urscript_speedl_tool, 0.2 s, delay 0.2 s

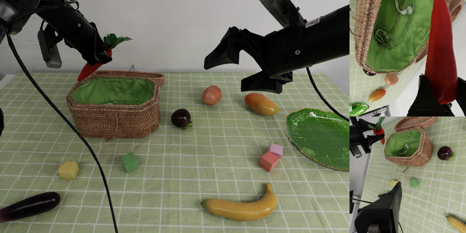R 104 206 342, -62 64 46, 77 59 22, 99. L -183 259 522, 26 80 54, -38 -43 82, 37. Camera 506, 1 68 74, 100 -1 0

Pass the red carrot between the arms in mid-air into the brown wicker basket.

speedl(in_tool([0.000, 0.000, 0.000, 0.00, 0.00, 0.00]), a=5) # right
rq_move(0) # right
speedl(in_tool([0.003, 0.002, -0.001, 0.01, -0.01, 0.00]), a=5) # left
rq_move(255) # left
